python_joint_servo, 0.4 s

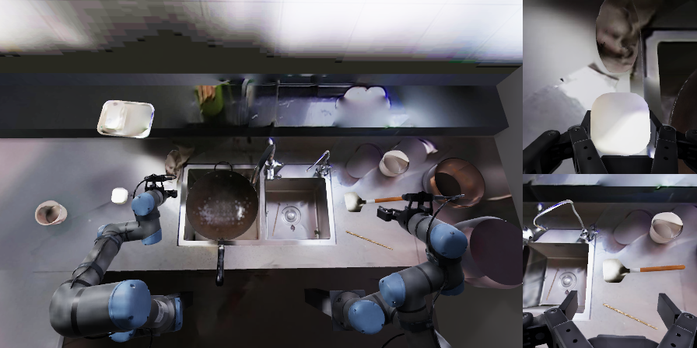R joints -73 -54 -113 -77 82 15, 371 -517 413, 47 0 -88, -2 -100 -1, 88. L joints -83 -100 -131 -15 87 6, 534 373 78, 41 0 -91, 0 -100 0, 61. Camera 169 -23 1413, 32 -4 -95, -2 -100 3
right.servo_j([-1.281, -0.937, -1.966, -1.337, 1.434, 0.261])
right.gripper.move(0.088)
left.servo_j([-1.444, -1.753, -2.285, -0.254, 1.524, 0.102])
left.gripper.move(0.061)

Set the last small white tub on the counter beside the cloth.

left.servo_j([-1.443, -1.901, -2.324, -0.072, 1.523, 0.103])
left.gripper.move(0.026)
